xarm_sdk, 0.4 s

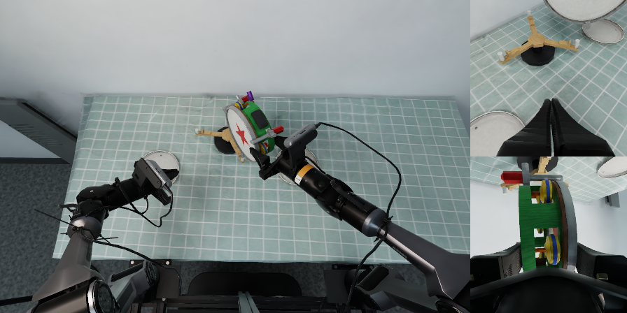R 331 -18 232, 69 64 -35, -64 76 11, 62. L 274 229 153, 54 -60 -59, -74 -67 1, 0. Camera 36 50 851, 39 1 -92, 2 -100 0
right.set_servo_cartesian([330.5, -18.2, 232.5, 162.8, 68.8, -155.7])
right.set_gripper_position(527)
left.set_servo_cartesian([274.0, 228.7, 153.0, 179.3, -54.0, -47.1])
left.set_gripper_position(0)

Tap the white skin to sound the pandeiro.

right.set_servo_cartesian([343.9, -12.4, 241.8, 125.9, 57.9, -189.9])
right.set_gripper_position(180)
left.set_servo_cartesian([274.1, 228.6, 153.0, 179.4, -54.0, -47.2])
